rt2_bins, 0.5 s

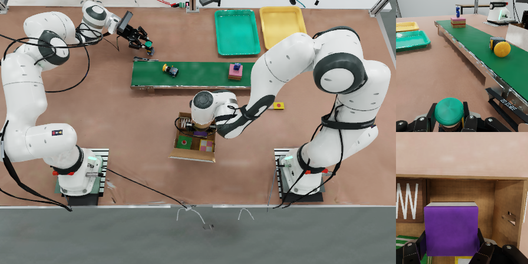R 144 -43 52, 1 0 -100, -9 -100 0, 67. L 654 242 70, -32 -84 -43, -94 35 0, 40. Camera -224 -12 1124, 33 -2 -95, -1 -100 1

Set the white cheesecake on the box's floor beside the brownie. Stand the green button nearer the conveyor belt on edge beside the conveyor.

0 128 128 120 127 127 128 106 128 128 128 128 128 128 183
